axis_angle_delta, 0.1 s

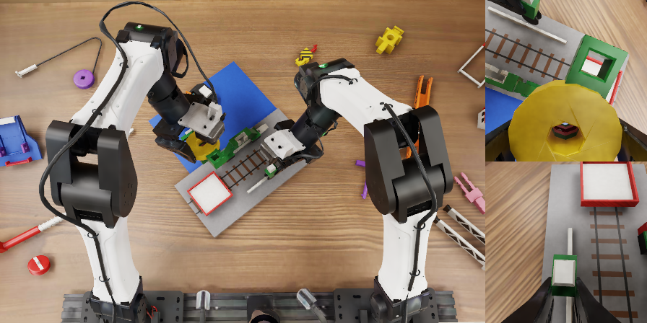R 283 -42 65, -45 54 -71, 78 63 -2, 16. L 315 112 126, -39 -40 -83, -85 50 16, 68. Camera 29 21 890, 31 1 -95, -1 -100 -1

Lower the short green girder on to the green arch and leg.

right position: 0.1 0.4 0.2; rotation: 0.99 0.07 -0.07 1.1; gripper: 0.0
left position: 0.0 0.0 0.0; rotation: -0.18 -0.98 0.01 0.1; gripper: 2.7
